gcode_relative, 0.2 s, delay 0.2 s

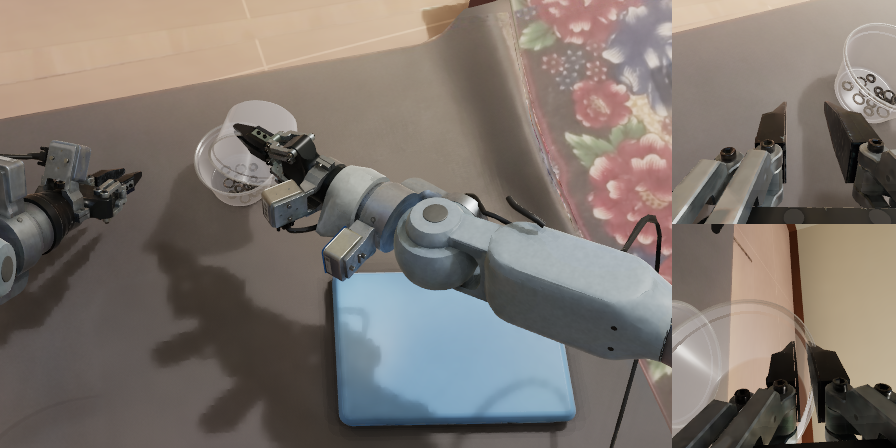R 648 90 183, 74 65 -18, 23 0 97, 8. L 659 246 105, 62 -47 -62, -46 -87 20, 25. Camera 102 71 1034, 42 -8 -90, -18 -98 0

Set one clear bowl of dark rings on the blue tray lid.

T1 G91 G1 X-29.1 Y-37.3 Z-12.2 A7.4 B11.5 C-3.2 S0.9
T2 G91 G1 X0.5 Y0.7 Z0.7 A0.0 B0.0 C0.0 S25.7
